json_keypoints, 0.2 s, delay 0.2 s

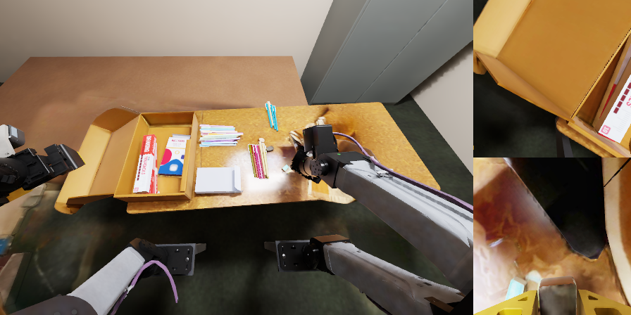R 277 -243 58, 41 -17 -90, -56 -82 -10, 19. L 190 417 231, 34 23 -91, 57 -82 0, 93. Camera 53 2 565, 46 -2 -89, -3 -100 1
{"right": {"points": [227.6, -222.4, 165.7, 288.0, -226.8, 60.2, 265.7, -259.2, 56.2]}, "left": {"points": [149.5, 389.3, 340.3, 222.2, 370.5, 231.0, 157.6, 463.2, 230.4]}}

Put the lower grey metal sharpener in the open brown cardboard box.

{"right": {"points": [229.0, -196.9, 188.5, 288.1, -192.0, 82.8, 275.1, -223.5, 79.6]}, "left": {"points": [149.5, 389.3, 340.2, 222.2, 370.4, 231.0, 157.6, 463.1, 230.3]}}
